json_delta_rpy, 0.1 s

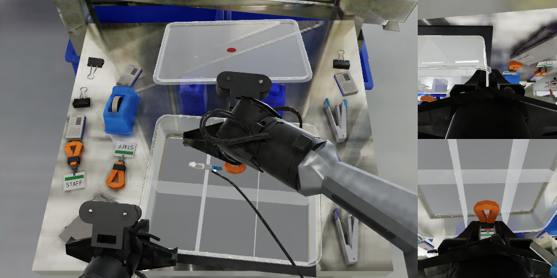R 326 -15 107, 40 7 -91, 4 99 10, 20. L 199 140 68, 70 -6 -71, 7 100 -1, 3. Camera 7 -14 705, 49 6 -87, 4 -100 -5

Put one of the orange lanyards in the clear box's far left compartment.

{"right": {"position": {"x": 1.1, "y": 22.2, "z": -0.2}, "rotation": {"roll": 0.7, "pitch": -0.5, "yaw": -0.4}, "grip": 0.12}, "left": {"grip": 0.00}}
